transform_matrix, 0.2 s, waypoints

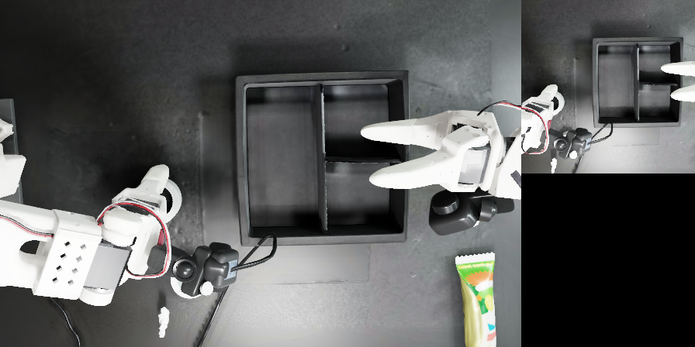R 21 -42 131, 8 96 -28, 40 -29 -87, 64. L -51 158 20, 1 -1 -100, -98 22 -1, 47. Camera 36 62 522, -10 -3 -99, 1 -100 3
right matrix: 0.912 0.403 0.079 0.021 0.045 -0.288 0.956 -0.042 0.408 -0.868 -0.281 0.131; gripper: 0.064
left matrix: -0.219 -0.976 0.011 -0.051 -0.976 0.219 -0.013 0.158 0.010 -0.013 -1.000 0.020; gripper: 0.047

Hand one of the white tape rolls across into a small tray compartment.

right matrix: 0.912 0.403 0.079 0.016 0.045 -0.288 0.956 -0.045 0.408 -0.868 -0.281 0.120; gripper: 0.065
left matrix: -0.223 -0.974 -0.040 -0.050 -0.962 0.227 -0.152 0.157 0.158 0.005 -0.988 0.056; gripper: 0.029
